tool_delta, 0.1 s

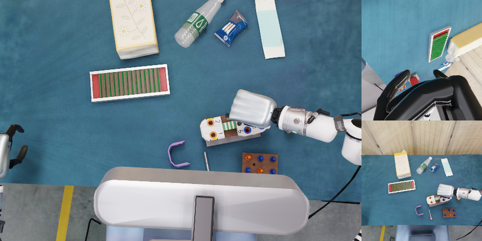R 167 966 183, -13 94 -33, -94 -1 33, 14, tips -20 105 107, -41 118 136, -43 79 92, -54 79 74, -68 84 61. L -414 930 127, 62 67 40, -7 -46 88, 35, tips 32 92 120, 54 124 136, 49 78 87, 63 78 74, 72 83 55. Camera 1117, 0 98 19, 100 0 0

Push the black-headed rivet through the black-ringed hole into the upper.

R498499506497503500486t500500500i500500500 L500500500500500500504t500500500i500499500r500500500
